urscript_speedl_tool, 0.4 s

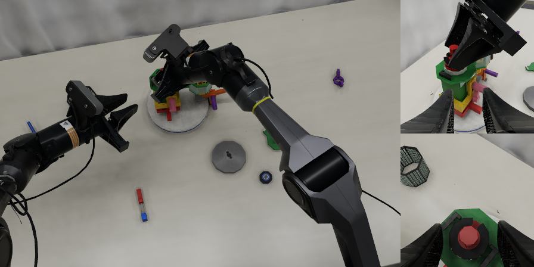R -76 821 524, -52 76 40, 60 -1 80, 48. L -150 802 434, 69 34 64, 68 0 -74, 26. Camera 986, 0 91 42, 100 0 0

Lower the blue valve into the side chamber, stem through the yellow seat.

speedl(in_tool([-0.003, -0.002, -0.042, -0.01, -0.02, 0.01]), a=5) # right
rq_move(130) # right
speedl(in_tool([-0.014, -0.065, -0.006, 0.30, -0.06, -0.09]), a=5) # left
rq_move(186) # left
